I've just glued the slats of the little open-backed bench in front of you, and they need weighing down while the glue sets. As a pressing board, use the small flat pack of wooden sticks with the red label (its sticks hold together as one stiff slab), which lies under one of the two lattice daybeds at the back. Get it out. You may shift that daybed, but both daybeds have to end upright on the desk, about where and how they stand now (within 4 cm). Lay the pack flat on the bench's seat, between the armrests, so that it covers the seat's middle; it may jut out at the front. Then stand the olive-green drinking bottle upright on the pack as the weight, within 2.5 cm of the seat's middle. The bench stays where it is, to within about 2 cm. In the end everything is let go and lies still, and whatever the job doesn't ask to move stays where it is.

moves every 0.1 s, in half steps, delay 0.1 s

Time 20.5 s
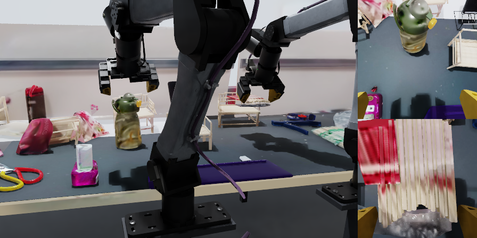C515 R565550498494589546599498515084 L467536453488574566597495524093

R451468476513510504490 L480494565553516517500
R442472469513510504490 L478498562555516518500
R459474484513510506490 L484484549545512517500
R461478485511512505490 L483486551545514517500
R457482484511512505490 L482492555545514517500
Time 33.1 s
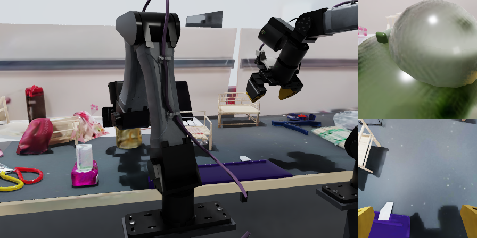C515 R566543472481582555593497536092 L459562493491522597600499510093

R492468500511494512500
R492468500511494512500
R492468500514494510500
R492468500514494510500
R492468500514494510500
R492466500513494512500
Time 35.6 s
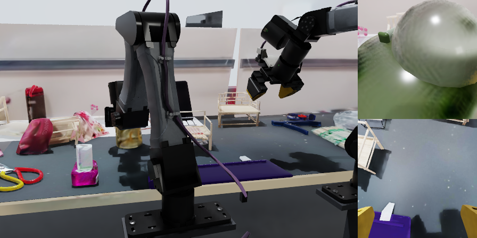C515 R566541472479580556593498537092 L459562493491522597600499510077

R492480500507496506500 L502500501500500500460
R492482500507496506500 L504454499
R492482500507496506500 L506406500502500501490
R494482500507498506500 L509362498
R494482500507498506500 L513318499512500503490
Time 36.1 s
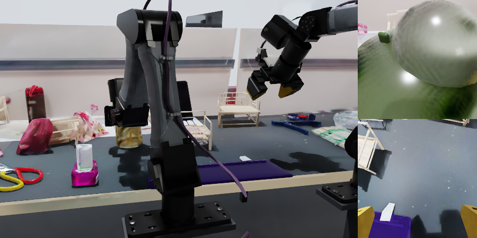C515 R566541472479580556593498538092 L459560492491527596599497511077

R494482500507498506500 L511336505519502507490
R494482500507498506500 L517338505519502507490
R494482500507498506500 L527352499513502504490
R494484500505498504500 L552360494512506501490
R496490501 L572352489517510505490
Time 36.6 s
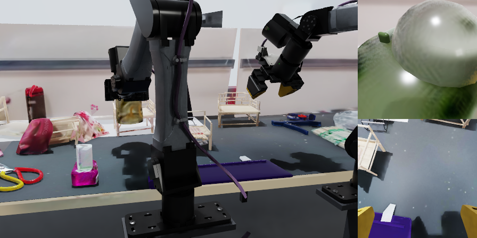C515 R566540472477578558593500537092 L461539493490527596599498511077

R498494501 L587370485519514505490
R498494501 L594398483520516504490
R498494501 L590418484518516503490
R498494501 L589434479518514503490
R498494501 L590446476516512502490
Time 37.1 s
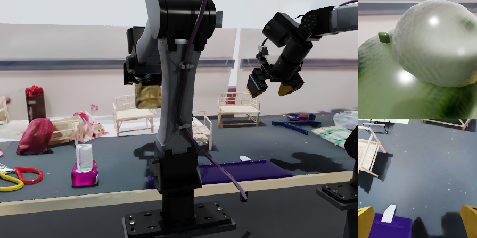C515 R566540472477578558593500538092 L477529492500525597600498500077

R498494501 L593452472516512502490
R498494501 L567452475516508501490
R498494501 L565450477518508501490
R498494501 L567450475519508499490
R498494501 L580450473519510499490
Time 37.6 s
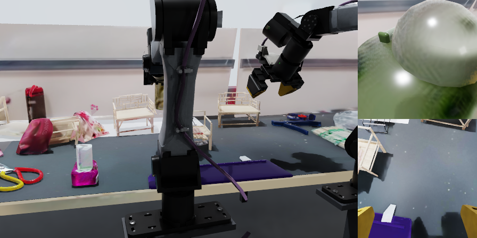C515 R566540472477578558593499538092 L494530490509527596600499491077

R498496501 L569446476519510499490
R498496499 L566456479521510500490
L561466482521508498490
L548468485521504498490
L532476497526504497490
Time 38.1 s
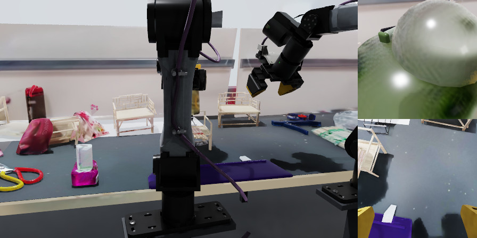C515 R566539472477578558592500538092 L510535486518531593598498481077

L512482510530498496490
L499496516530496496490
L498502516528496497490
L501482513528498496490
L501462511532500497490
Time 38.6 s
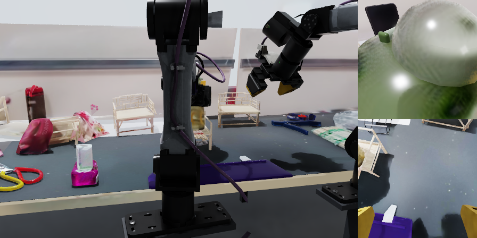C515 R566539472476578558592500538092 L511545488518531593598499482077

L501470504526500497490
L502476501523500498490
L501482496518500497490
L502486494513500498490
L502490492509500498490
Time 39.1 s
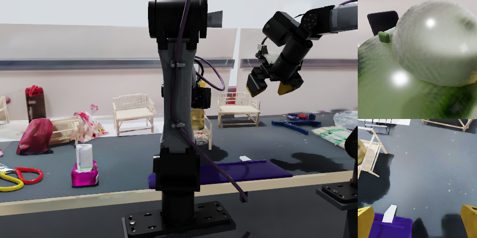C515 R566539472476578558592500538092 L511545489518525595598499482077

L500496492506500500490
L500502492
L501508490502500499490
L501508490
L501508490
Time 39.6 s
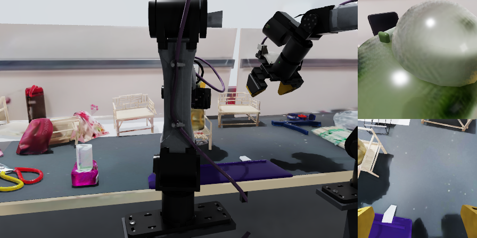C515 R566539472477578558592499538092 L511546489518524595598500482077

L501508490
L501508490
L501508490
L501508490
L501506490
L500506492
L500506494
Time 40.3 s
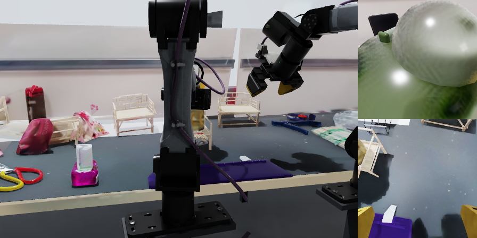C515 R566539472477578558592499538092 L511546488518522596598500482077

L502506494
L502506494
L502506494
L502506494
L500506494
L501506496
L501506496
L501506496
L501506496
L501506496
L499506496
L501506496
L501506496
L501506496
L501506496
L501506496
L499506496498500499517
L501506496498500499517
L501506496498500501515
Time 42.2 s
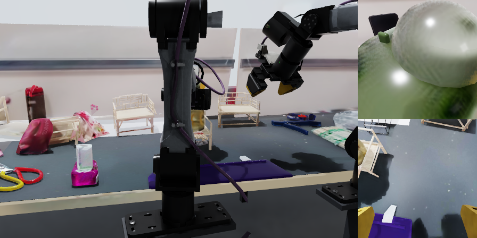C515 R566539472477578558592499538092 L511546488518523596598499482085

L499496502
L499490504
L499488504
L495482482
L491478458
